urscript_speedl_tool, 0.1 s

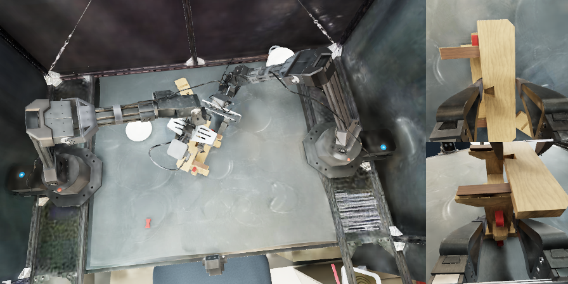R -21 872 315, -39 32 -86, -91 -1 41, 34. L -82 816 257, -11 97 -22, -92 -2 40, 45. Camera 923, -1 95 31, 100 2 0

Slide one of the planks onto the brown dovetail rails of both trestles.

speedl(in_tool([0.000, 0.000, 0.000, 0.00, 0.00, 0.00]), a=5) # right
rq_move(255) # right
speedl(in_tool([0.001, -0.013, -0.002, 0.00, 0.00, 0.00]), a=5) # left
rq_move(255) # left
